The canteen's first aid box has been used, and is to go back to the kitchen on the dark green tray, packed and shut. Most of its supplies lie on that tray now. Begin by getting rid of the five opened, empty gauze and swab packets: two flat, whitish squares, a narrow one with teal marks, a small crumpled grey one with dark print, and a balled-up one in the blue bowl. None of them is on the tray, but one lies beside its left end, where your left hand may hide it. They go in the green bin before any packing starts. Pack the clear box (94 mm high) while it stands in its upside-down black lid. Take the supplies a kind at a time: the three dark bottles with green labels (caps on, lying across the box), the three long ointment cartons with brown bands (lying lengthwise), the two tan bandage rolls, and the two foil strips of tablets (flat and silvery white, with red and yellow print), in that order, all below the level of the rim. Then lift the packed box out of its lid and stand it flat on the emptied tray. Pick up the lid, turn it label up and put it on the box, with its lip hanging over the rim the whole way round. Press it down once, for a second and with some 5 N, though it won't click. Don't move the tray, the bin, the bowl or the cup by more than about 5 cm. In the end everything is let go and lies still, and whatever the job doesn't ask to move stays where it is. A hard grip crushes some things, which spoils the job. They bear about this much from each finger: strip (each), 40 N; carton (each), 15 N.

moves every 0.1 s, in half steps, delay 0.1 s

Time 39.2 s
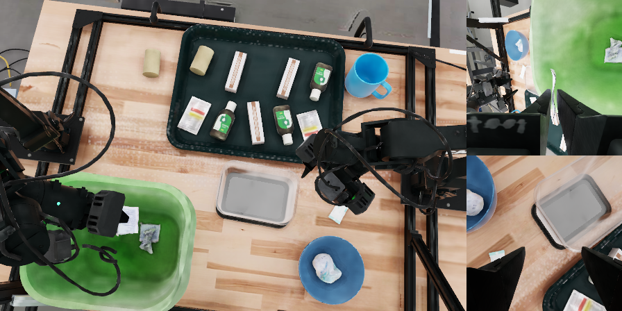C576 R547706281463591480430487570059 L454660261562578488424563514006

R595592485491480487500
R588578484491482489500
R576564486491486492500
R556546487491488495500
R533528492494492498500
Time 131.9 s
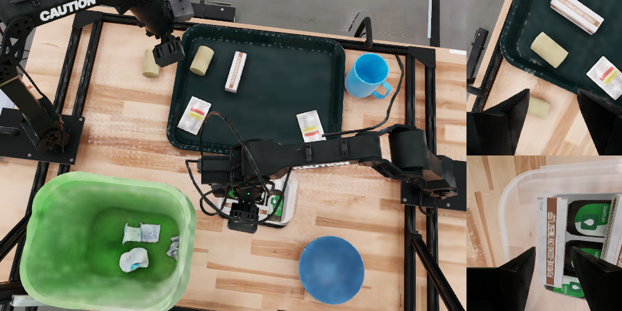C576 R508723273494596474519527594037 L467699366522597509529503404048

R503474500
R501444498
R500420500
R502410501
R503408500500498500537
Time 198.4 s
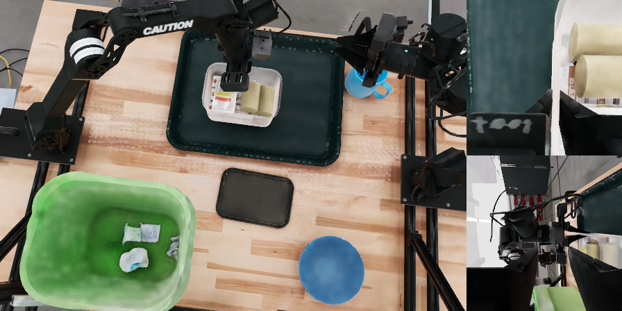C576 R554674351410522538520597491031 L509716354525596490488493401002

L500522500
L500524500
L500524500
L501514498501500498517
L501504498501500498517
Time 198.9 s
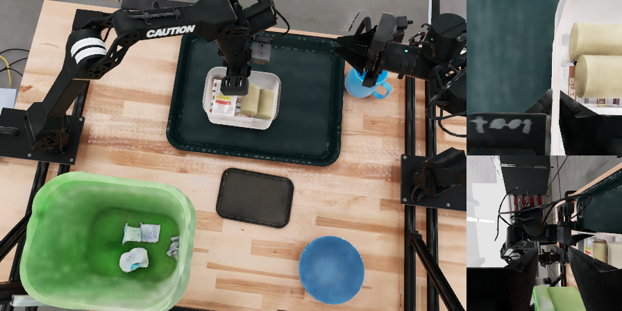C576 R554674351410522538520597491031 L509721354526596491488494401004

L498504499500500500513
L497504500
L496504499
L498504499
L498506499
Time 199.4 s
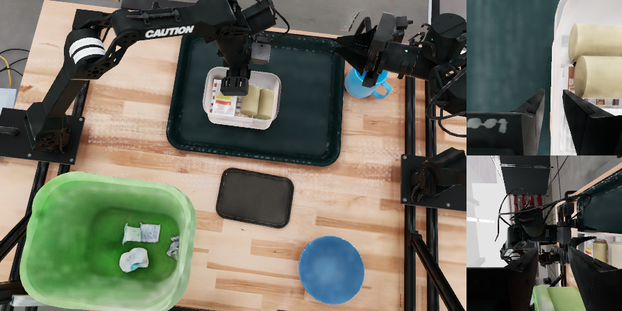C576 R554673351410522538520597491031 L509721354527596491488494401018

L498470499
L497436500
L502412483
L504410464504502498500
L510424440510504498500
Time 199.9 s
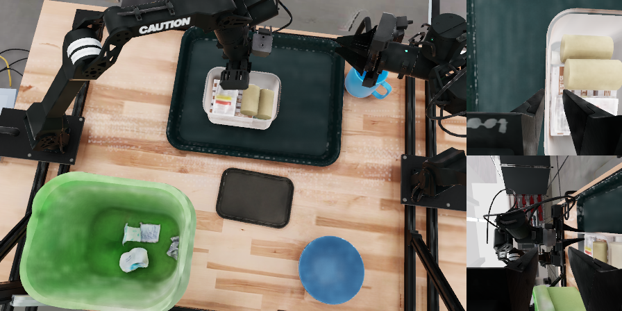C576 R554673351410522538520597491031 L509709352526596491487494401018

L511438423511506499500
L511442417511506499500
L510440418511506499500
L508462451507502498500
L503486484
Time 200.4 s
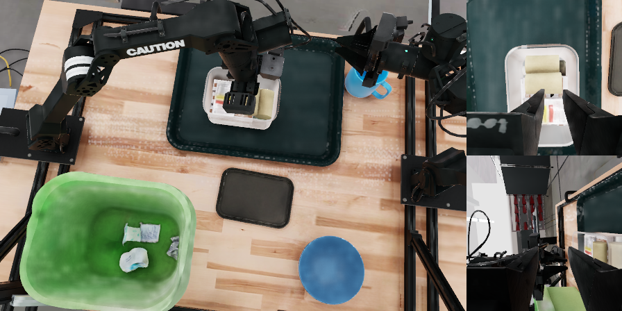C576 R554673351410522538520597491031 L512693333527596498482503402018

L500502503
hold
hold
hold
hold
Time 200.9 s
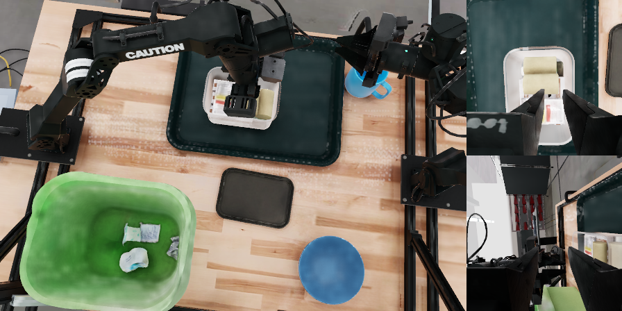C576 R554673351410522538520597491031 L512693333527596499483504402018

hold
L510520479500500503500
L530572425496502510500
L545630362493502518500
L537666323494500522500
L516658329497500519500
L500610381500500513500
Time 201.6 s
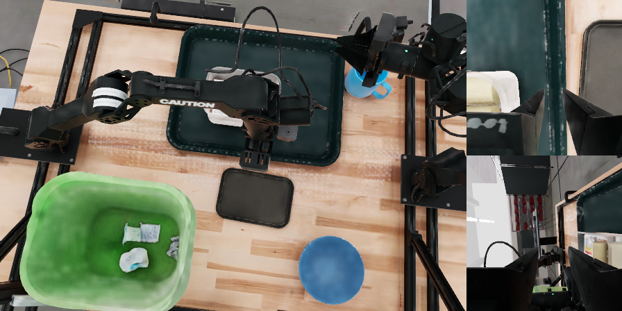C576 R554673351410522538520597491031 L519719305515599496482499402018

L497546452
L498510493
hold
hold
hold
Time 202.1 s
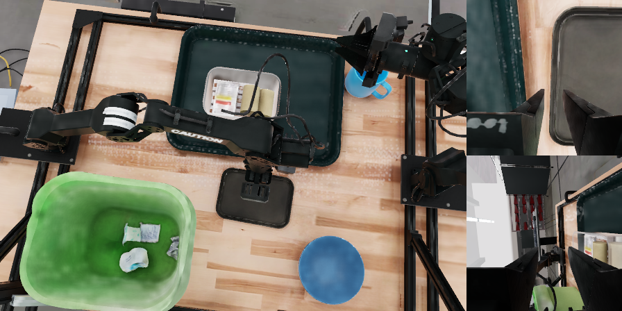C576 R554673351410522538520597491031 L518729295512599497482499402018

hold
L500508500
L501518498
L501524498
L500524500
L500522500
L500524500
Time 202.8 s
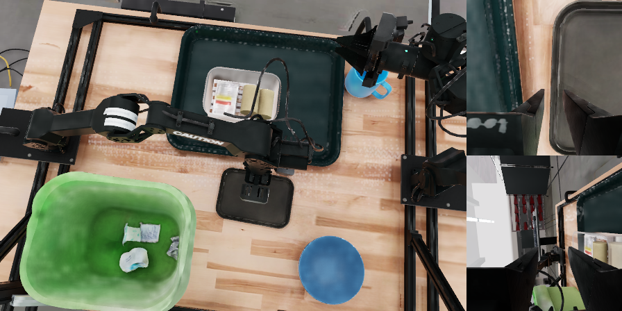C576 R554673351410522538520597491031 L518733295512599497482499402018

L500516497
L498510499
L500504500500500500495
L500504500500500500495
L500502500500500500483
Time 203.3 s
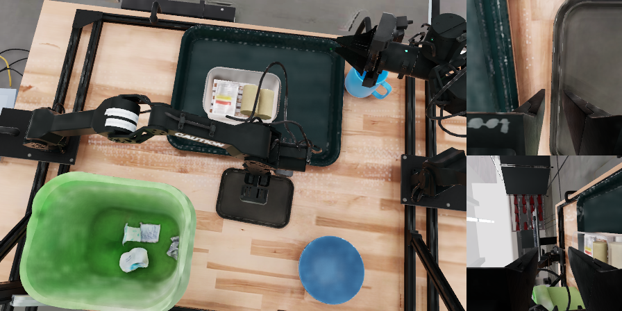C576 R554673351410522538520597491031 L518736295512599497482499402016

L500502500500500500486
hold
hold
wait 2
L497472503
L496444505
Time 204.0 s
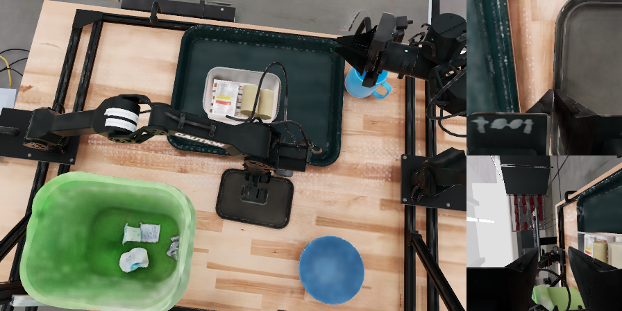C576 R554673351410522538520597491031 L518735295512599497482499402002

L497424521499498492499
L494420540499496483499
L494424550499496480499
L493422554499496480499
L491426553499496480499
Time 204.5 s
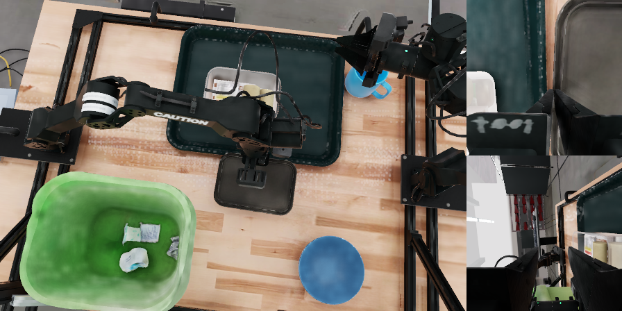C576 R554673351410522538520597491031 L517718303521598497484500401002

L491424553497496479499
L495454530498498487499
L498482509
L500500494
hold
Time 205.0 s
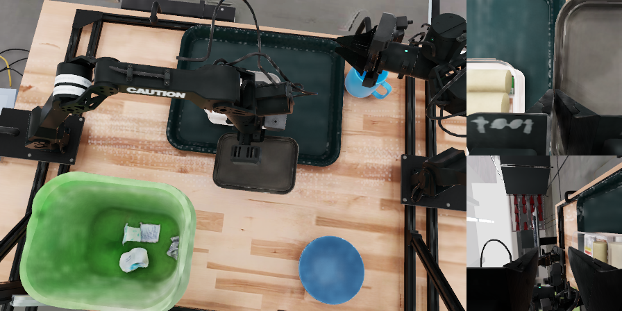C576 R554673351410522538520597491031 L516706311532595496486500401002

hold
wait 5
L501494520
L501476575
L494452635502500501499
L477438676
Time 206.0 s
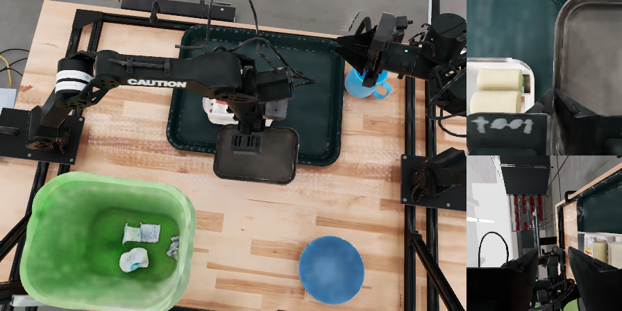C576 R554673351410522538520597491031 L516703320532595495487500401002

L461434680
L454446651501500498499
L463466598
L484486539
L498498506
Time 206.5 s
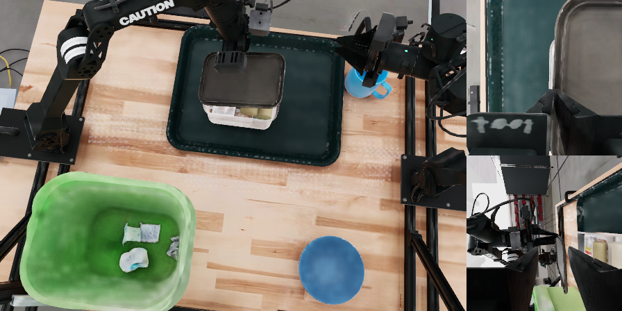C576 R554673351410522538520597491031 L508690355532595496487500401002

hold
hold
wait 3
R485506495500496500500
R452522482500486500500
R412544458500474500500
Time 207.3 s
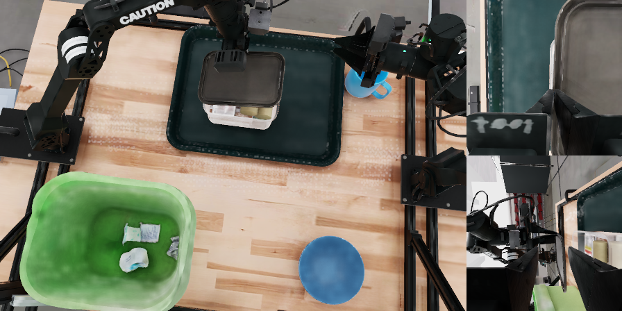C576 R552674350409522535521597492031 L508690355532595496487500401002

R393554437500468500500
R404552430500470500500
R435534447502480501500
R474516478500492500500
R494504495
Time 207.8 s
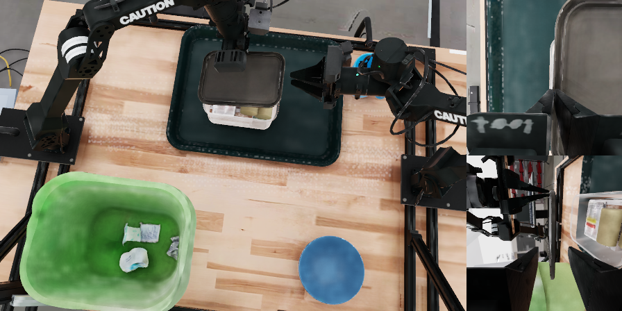C576 R531685337404522515522598497031 L508690355532595496487500401002

hold
hold
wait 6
R493502502
R487502502
R487502502
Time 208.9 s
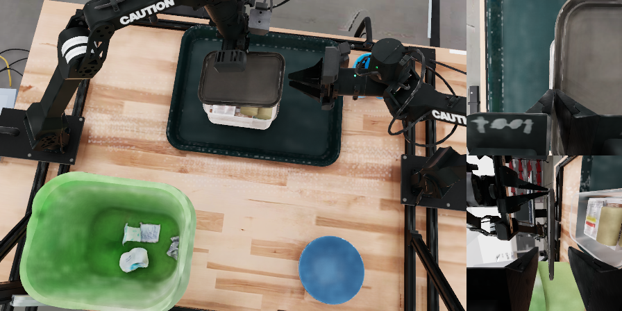C576 R530685337404522515522597496031 L508691355532595496487500401002

R490500502
R490502502
R490502502
R492500501
R490500502
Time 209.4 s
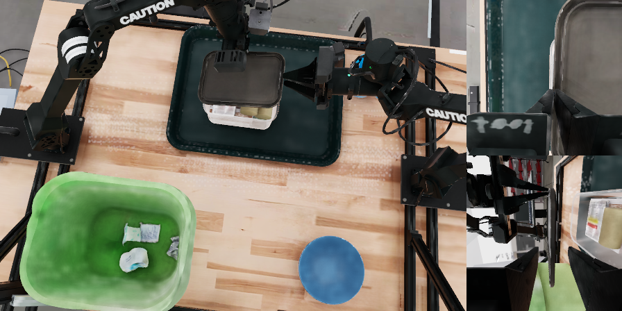C576 R528686337404523515522597496031 L508691355532595496487500401002

R489500501
R490502502
R490500502
R494502500
R494500500
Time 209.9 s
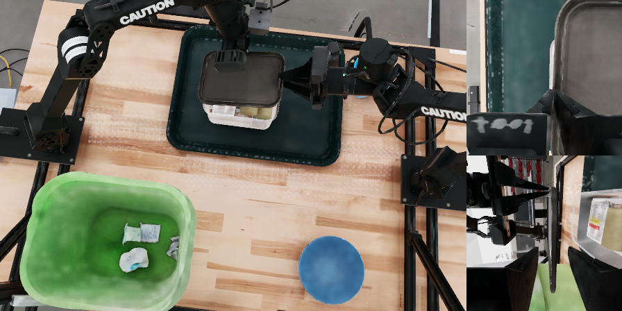C576 R525686337404523515522597496031 L508691355532595496487500401002

R492500501
R490500502
R490502502
R494502500
R497500500502500501469
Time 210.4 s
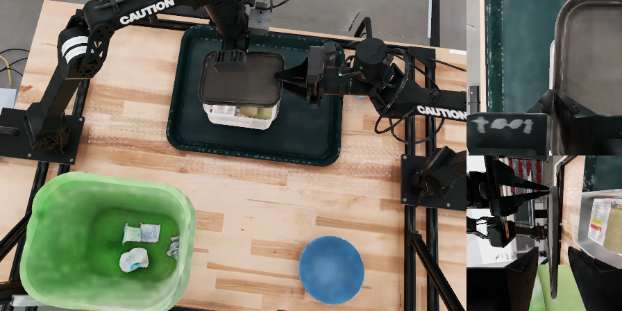C576 R524687338404523515522597496031 L508691355532595496487500401002

R500500500502500501469
R500500500500500500482
R500500500500500500495
R500498500500500500495
R500498500500500500495
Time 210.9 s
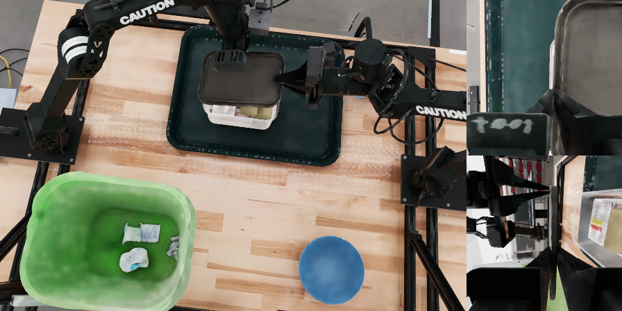C576 R523687338404522515522597497006 L508691355532595496487500401002

hold
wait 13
L500500500500500500514
L500500500500500500511
L500500500500500500508
hold
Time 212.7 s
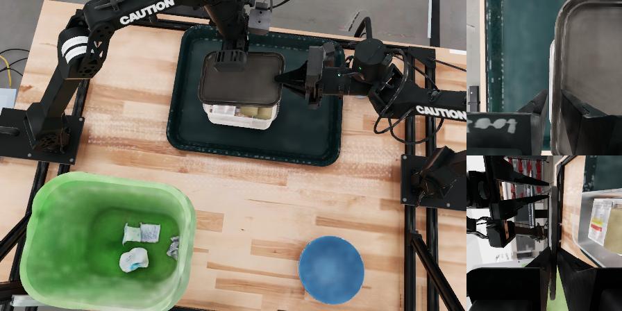C576 R523687338404522515522597497006 L508691355532595496487500401012

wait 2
L493476502502500494500
L486450504506500487500
L474436512506500484500
L466434518505500488500
L477460512502500494500
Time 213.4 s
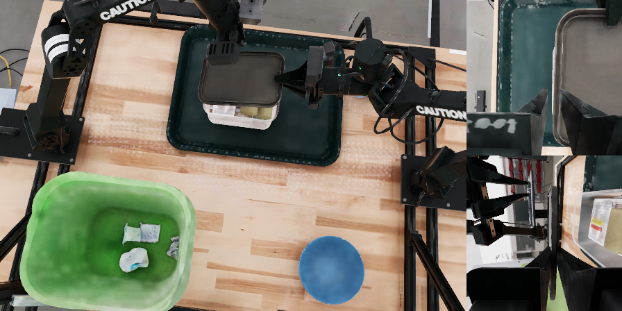C576 R523687338404522515522597497006 L505681357539592499487504401012

L492484503
hold
hold
hold
hold
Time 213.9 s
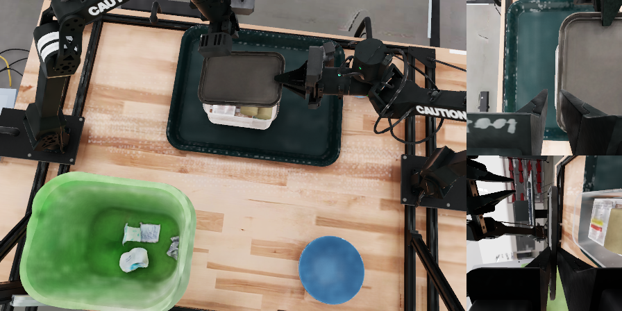C576 R523687338404522515522597497006 L503677358541591499487505401012

R500502500542490494495
R500502497587482488495
R500500500611478485495
R500500500609478484495
R500498500608478482495
R500498503609478484495
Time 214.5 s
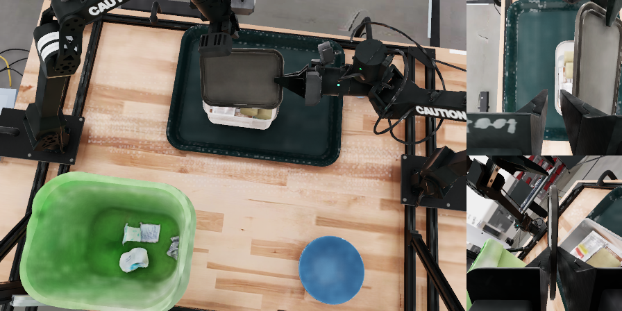C576 R523687337403521515526569567006 L503677358541591499487505401012

R500498500609478484495
R500500500609478484495
R500500500609478484495
R500500500609478484495
R500500500609478484495
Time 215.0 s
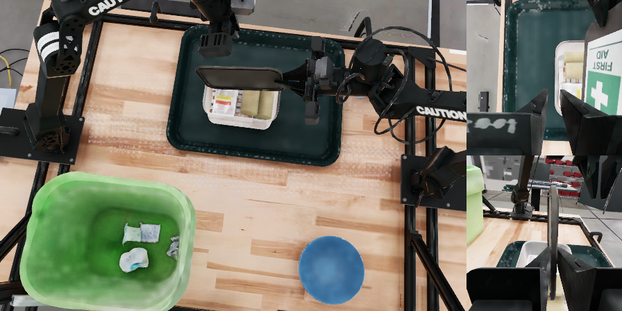C576 R523688337403520515511481598006 L503677358541591499487505401012

R502498501608478485495
R500498503608478485495
R500498500609478484495
R500500500609480484495
R500500500609480484495
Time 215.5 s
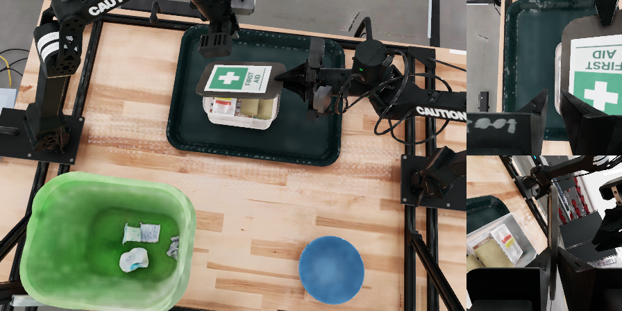C576 R524688337403520514488410541006 L503677358541591499487505401012

R500500500564488490495
R500500500521494497495
hold
hold
hold
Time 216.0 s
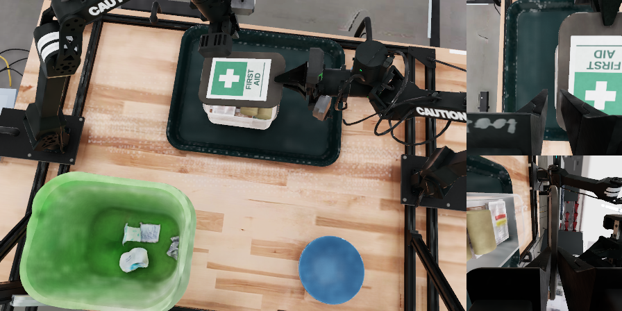C576 R524688337403519514481402503006 L503677358541591499487505401012

hold
R497510500
R495530503
R495556506
R497570503500500503495
R501564498
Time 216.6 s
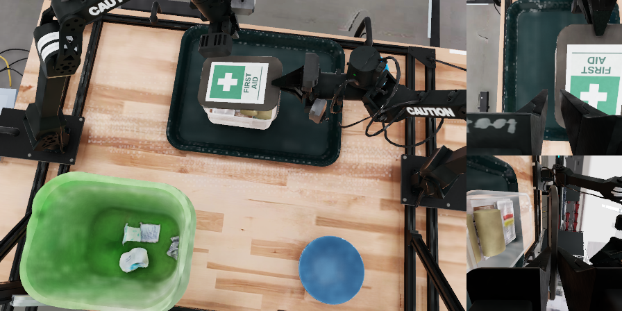C576 R523696338403519514481402503006 L503677358541591499487505401012

R503544497
R501518498
R501504498
hold
hold
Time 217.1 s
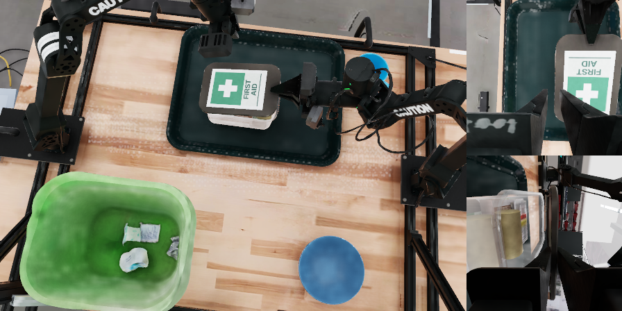C576 R523703338403518514482402502006 L503677358541591499487505401012

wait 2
R503508500500498500495
R504514501500496503495
R506518500
R504518498502498504495
R504518498502500507495
R504518498501500508495
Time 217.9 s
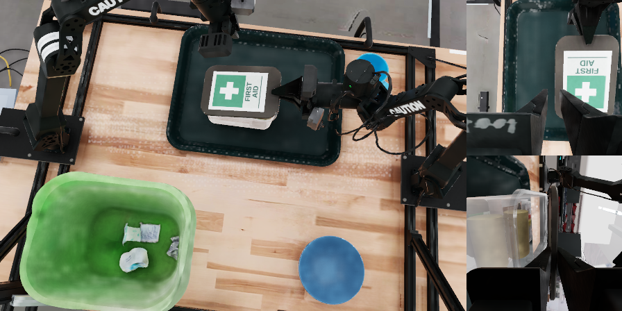C576 R524706338402515512485401501006 L503677358541591499487505401012

R506516500501500511495
R506516500501500511495
R506510500500500506514
R501504498502500501505
hold
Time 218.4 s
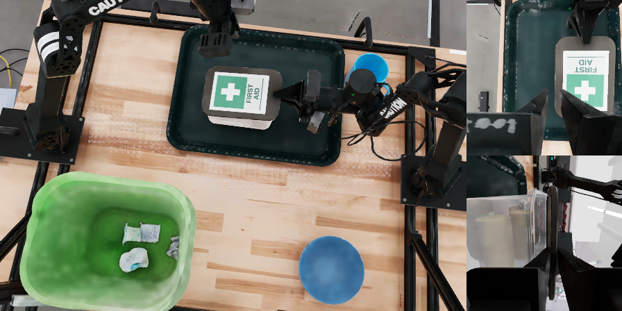C576 R525709338401508513492400501010 L503677358541591499487505401012

hold
hold
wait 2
R510502498
R518504497
R523502498
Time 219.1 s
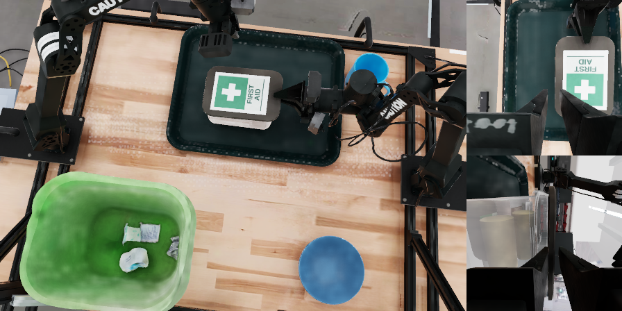C576 R526710337401508513492400501011 L503677358541591499487505401012

R521502497
R522498496
R522498496
R538478496498500499530
R552460495498500499530
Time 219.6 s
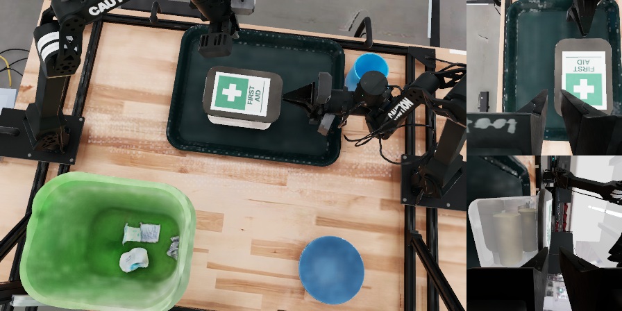C576 R532709337401508513492400501015 L503677358541591499487505401012

R570444489500500500540
R580434487500498500540
R550460491498498499532
R515488497500500500515
hold
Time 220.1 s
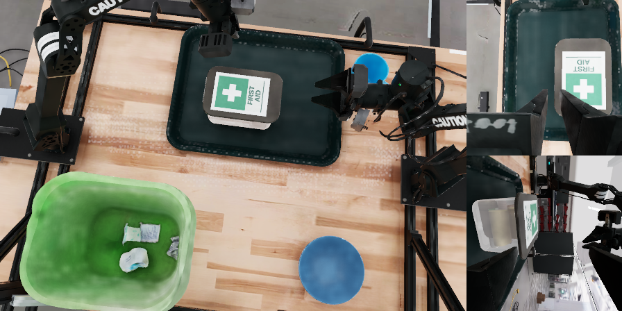C576 R546698335401509512491400502077 L503677358541591499487505401012

hold
hold
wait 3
L513546479498500511500
L532640432499500538500
L533710388503502558500
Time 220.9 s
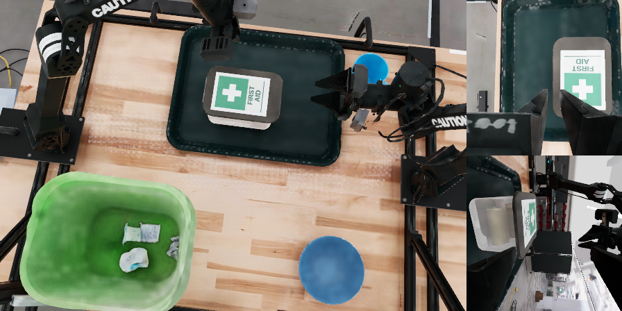C576 R546698335401508513492400501079 L504683355536593499486504401012

L514684398507502551500
L502584452504500522500
L501514493
L499498504
hold
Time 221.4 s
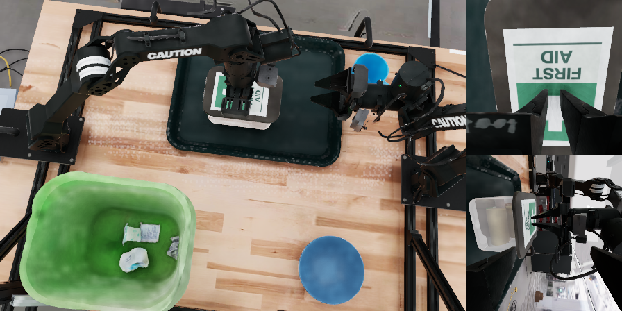C576 R546697335401508513492400501079 L507711340510600501485503401012

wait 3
L500502500
L500502500
hold
hold
L503514500
L503518500
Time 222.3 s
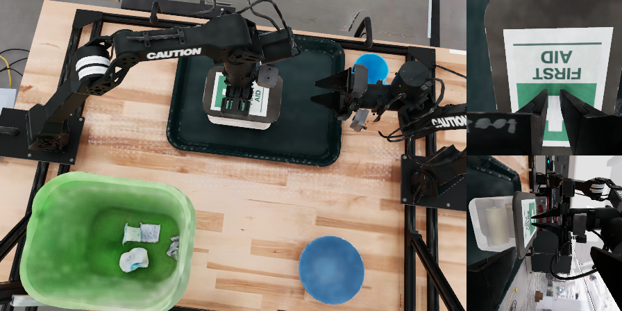C576 R546697335401508513492400501079 L507711339510599501485503401012

L500512500
L499510502
L500508500
L498508499
L498506499
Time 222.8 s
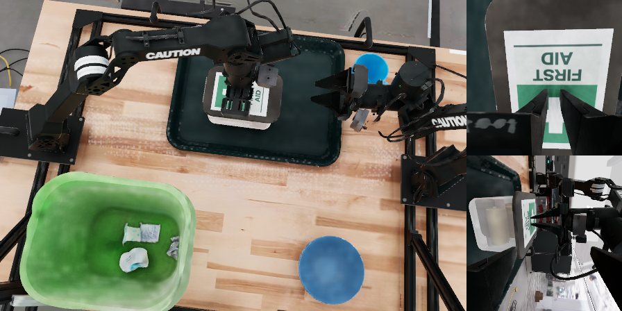C576 R546698335401508513492400501079 L507712340511599502485503401012

L499506502
L499506502
L500506500
L500506500
L500504500
L500506500
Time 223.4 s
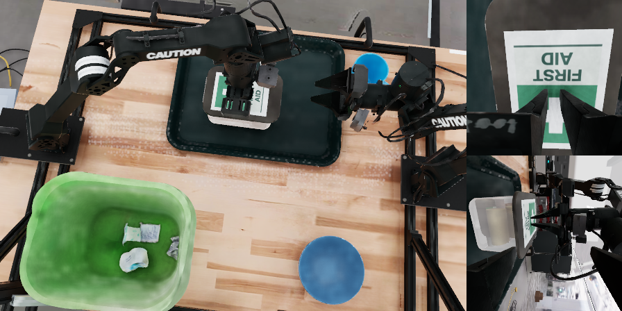C576 R546698335401508513492400501079 L507712340511599502485503401012

L500506500
L500506500
L498504499
L498506499
L500506500
L500500500500500500500
L500500500
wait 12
L489466498500500500509
L476430495500500500509
L450414491500500500535
L427416484500500500530
L417424483500500500540
L414422484500500500532
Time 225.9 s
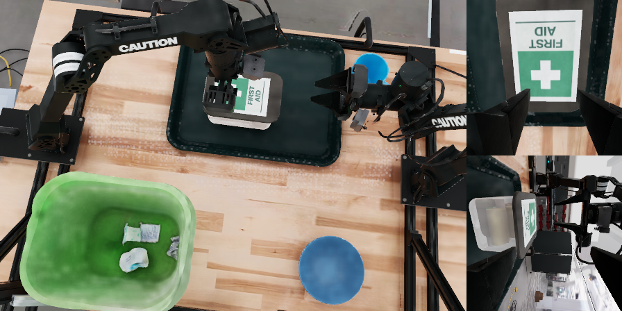C576 R546698335401508513492400501079 L496696337510599501484503401053

L448452490500500500521
L481484497500500500506
hold
hold
hold
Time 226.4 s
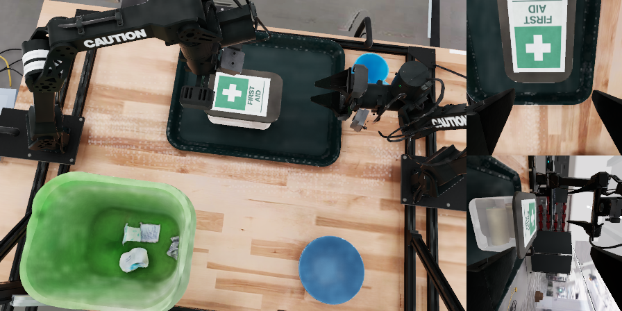C576 R546698335401508513492400501079 L488688335510600501485503401079

hold
hold
hold
hold
hold
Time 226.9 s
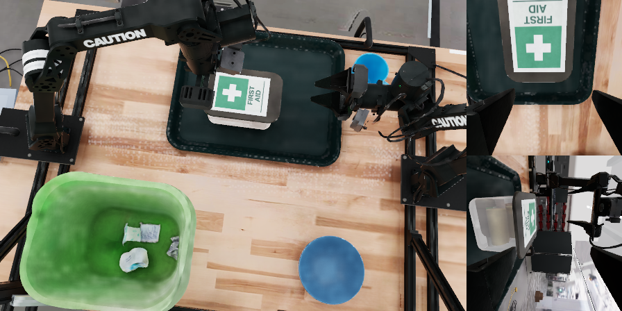C576 R546698335401508513492400501079 L488688335510599501485503401079

hold
hold
hold
hold
hold
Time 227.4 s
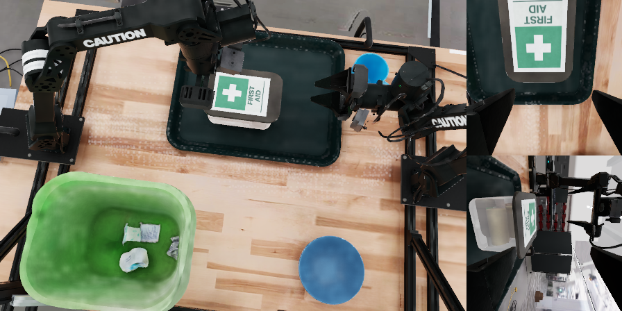C576 R546698335401508513492400501079 L488687335510599501485503401079

done
